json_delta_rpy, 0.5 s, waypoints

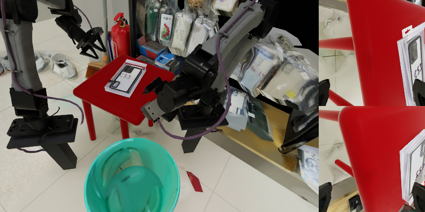R -10 -86 424, 47 48 -74, 52 52 68, 90. L 325 117 427, -25 -69 -68, -51 -50 70, 88. Camera -401 2 859, 64 -19 -75, -18 -98 9

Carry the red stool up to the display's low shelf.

{"done": true}
